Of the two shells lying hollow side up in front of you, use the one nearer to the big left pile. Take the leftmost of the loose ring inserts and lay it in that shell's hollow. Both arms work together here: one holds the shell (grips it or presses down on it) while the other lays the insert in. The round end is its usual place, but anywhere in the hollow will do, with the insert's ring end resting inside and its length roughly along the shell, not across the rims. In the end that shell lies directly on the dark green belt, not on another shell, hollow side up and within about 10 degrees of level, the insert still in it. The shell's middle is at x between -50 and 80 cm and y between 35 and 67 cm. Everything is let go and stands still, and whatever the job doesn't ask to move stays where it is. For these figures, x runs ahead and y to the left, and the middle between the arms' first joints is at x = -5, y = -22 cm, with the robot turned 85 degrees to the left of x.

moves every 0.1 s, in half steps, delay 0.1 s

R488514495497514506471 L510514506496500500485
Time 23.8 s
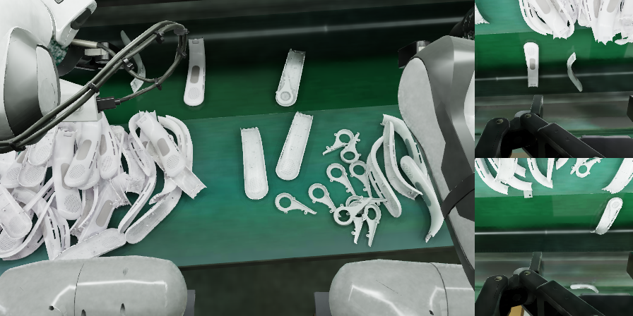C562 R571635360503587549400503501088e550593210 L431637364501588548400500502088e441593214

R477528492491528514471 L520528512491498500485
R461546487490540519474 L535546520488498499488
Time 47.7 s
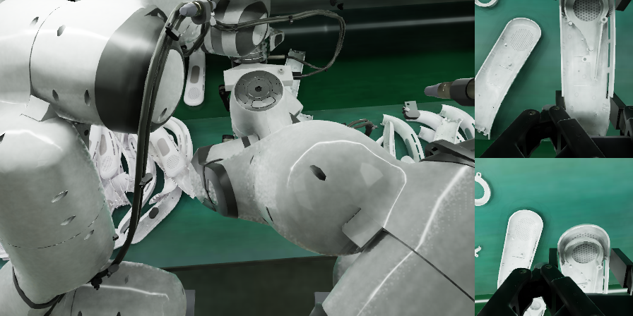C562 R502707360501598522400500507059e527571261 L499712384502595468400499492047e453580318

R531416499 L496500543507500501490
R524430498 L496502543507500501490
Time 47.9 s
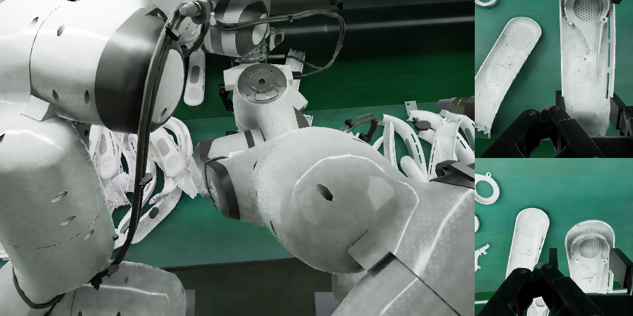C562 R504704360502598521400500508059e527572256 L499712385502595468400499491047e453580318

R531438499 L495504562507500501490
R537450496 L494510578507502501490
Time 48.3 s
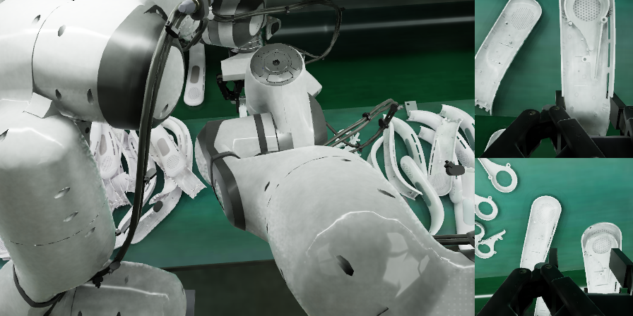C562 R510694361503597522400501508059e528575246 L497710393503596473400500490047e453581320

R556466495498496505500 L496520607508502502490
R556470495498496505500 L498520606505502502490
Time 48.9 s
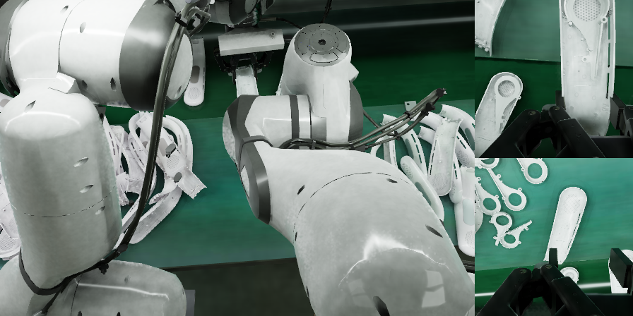C562 R523687362502597523400500508059e528577239 L496712416503598482401501489047e454589330

R531490495e500506487 L495534600504504503490
R525494496 L493538597504504503490
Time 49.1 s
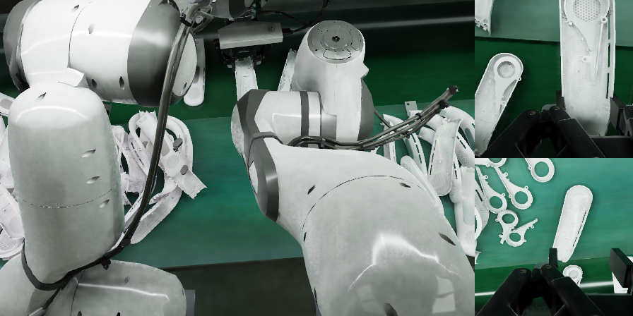C562 R526686362502597523400500508059e529577238 L496713423503599485401501489047e454593333

R519496497 L491552593504504503490
R514498497 L492562586505506504490
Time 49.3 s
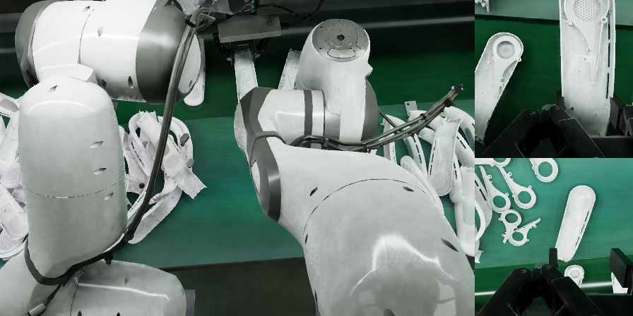C562 R527685362502597523400500507059e528578238 L495714430503599487401501488047e455597337

R508500498 L493566576503506505490
R505502497 L497556558502506504490
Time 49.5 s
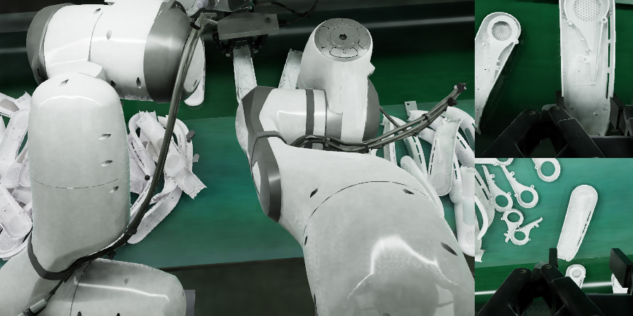C562 R528685362502597523400501507059e528578237 L494718436502599489401501488047e456602340

R505502497 L500556546499506503490
R505502497 L497552533499506503490
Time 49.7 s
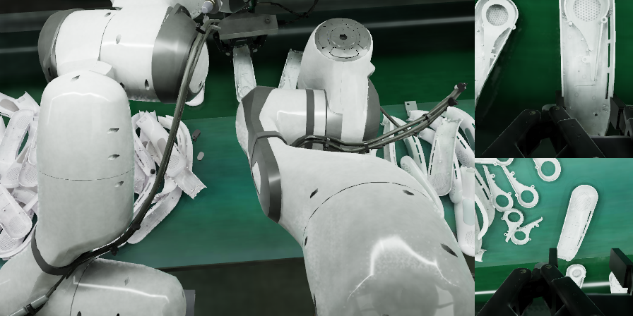C562 R528685362502597523400501507059e528578237 L494721440502599490401501488047e456606343

R504502498 L496550527499506503490
L495546521499506503490
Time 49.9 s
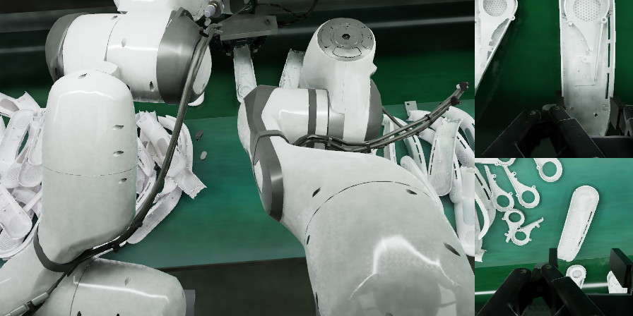C562 R529685362502597522400501506059e528578237 L494724442502599490401501488047e457609345

R497502499e492504498 L496542518498506501490
R495502498e490504499 L496532514498506501490
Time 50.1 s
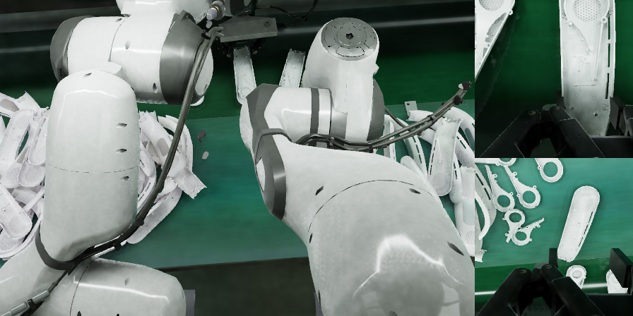C562 R529685362501597522400500506059e528578237 L494727443502599490401501488047e457612346

L495530512498506501490
L496530509499506503490
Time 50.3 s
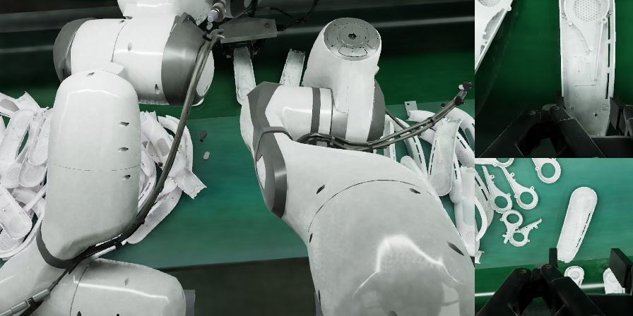C562 R528685361500598522400499505059e528578237 L494728444502599490401501488047e457613346

L497532506499506503490
L496534505499506503490
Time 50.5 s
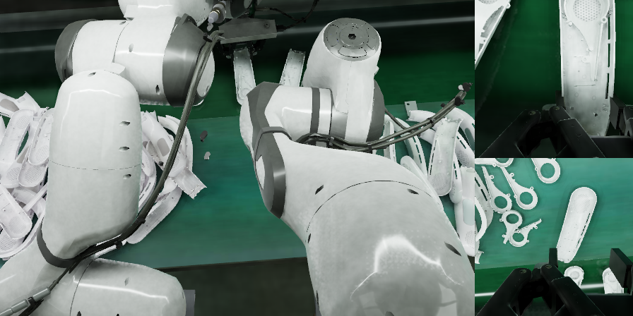C562 R528686361500598522400499505059e528578237 L494729444502599490401501488047e457614347

L496530505
L495526507
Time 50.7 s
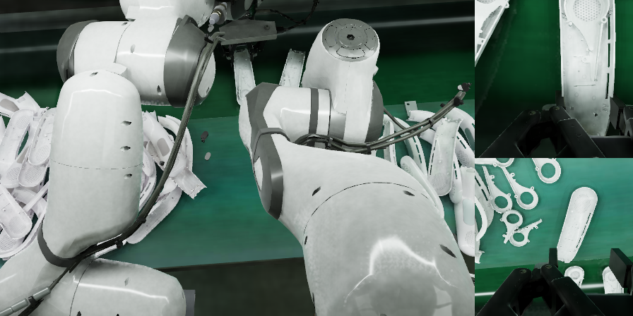C562 R528686361501598522400499505059e527578237 L494731444502599490401500488047e458615347

L495520507
L495518507
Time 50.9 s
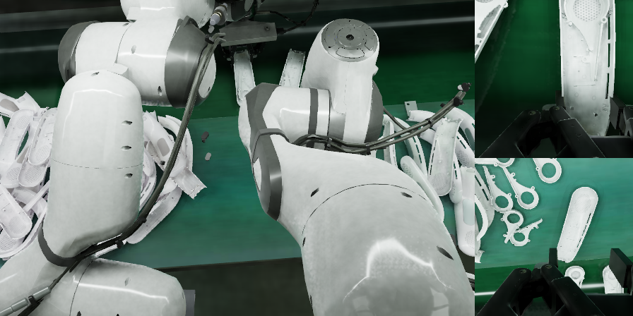C562 R529686361501598522400500506059e527579237 L494731444502599489401500488047e458615347

L497516506
L496516505
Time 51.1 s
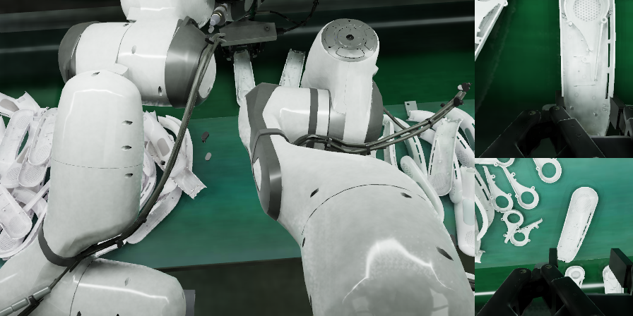C562 R529685361501597522400500506059e527579237 L494731444502599489401500488047e458616347

L497514504
L497510504
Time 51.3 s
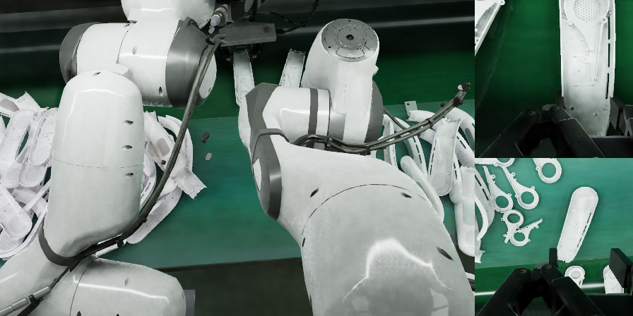C562 R529685361501597522400500506059e527579237 L494732444501599490401500490047e458616348

L499506503
L498504501
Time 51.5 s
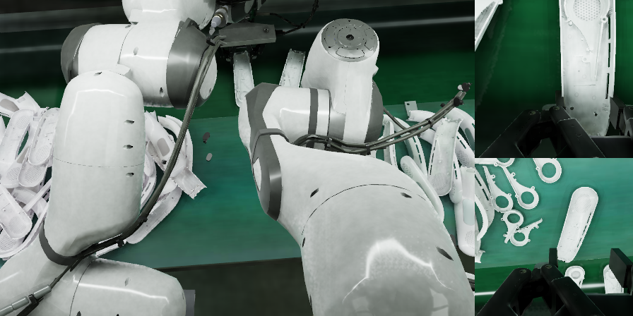C562 R529685361501597522400500506059e527579237 L494733445501599490400500491047e458617348

L497504499
L497504499
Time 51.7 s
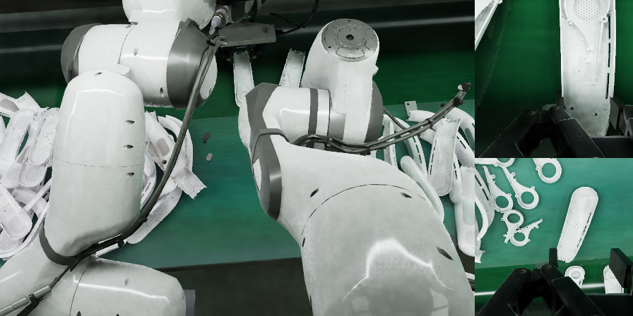C562 R529685361501597522400500506059e527579237 L494733445501599490400500491047e458617348

L497504499
L497504499
L497504499
L497504499
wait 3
L499504498498500501526
L497504499498500501526
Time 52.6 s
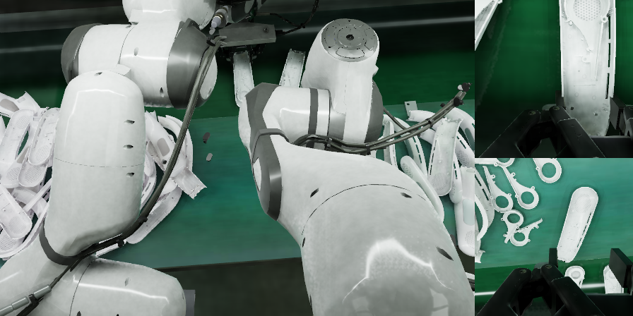C562 R529685361501597522400500506059e527579237 L494733445501599490400500491047e458617348

L497504499498500501526
L501500497499498498519
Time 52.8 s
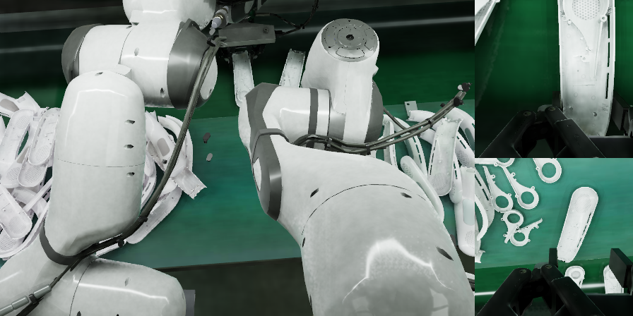C562 R529685361501597522400500506059e527579237 L493734445500599490400499491059e458618348

L505492497499498498510
L506484499
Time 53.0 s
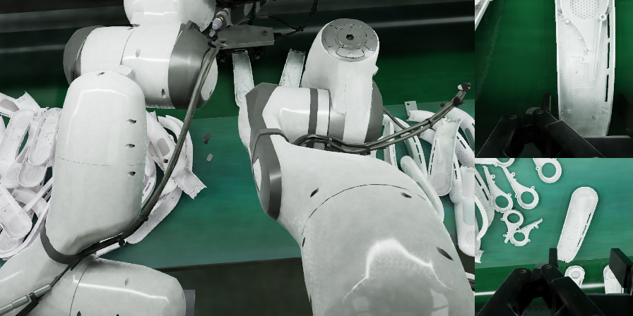C562 R528685361501597522400500506059e527579237 L493735445500599489400499491073e458619349

L506484499
L506488494
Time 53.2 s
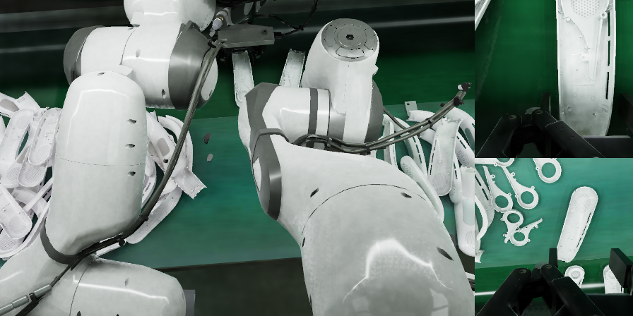C562 R528685361501597522400500506059e527579237 L493735445500599490400499491073e458619349

L504490491
L503492489
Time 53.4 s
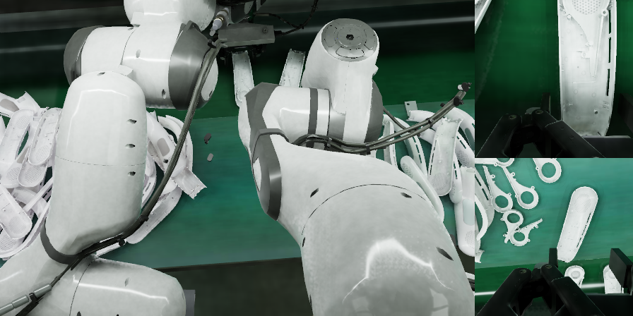C562 R528685361501597522400500506059e527579237 L493734446500600490400499491073e458619349

L501492490
L500494491
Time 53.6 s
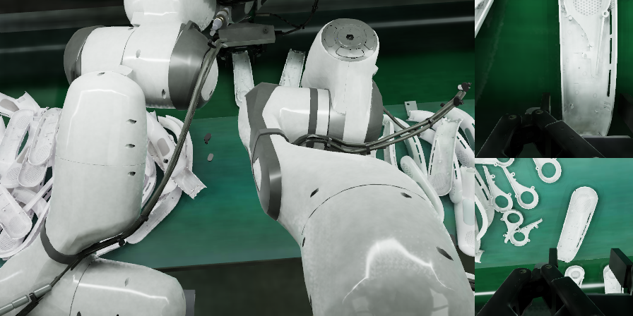C562 R528685361501597522400500506059e527579237 L494734446500599490400499491073e458619349

L500496491
L499498494
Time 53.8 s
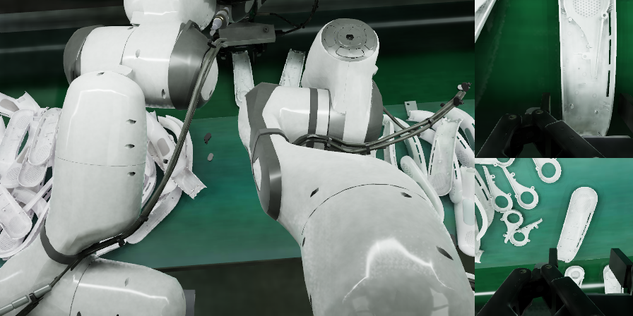C562 R528685361501598522400500506059e527579237 L494734445500599490400499491073e458618348

L499484494
L499468494
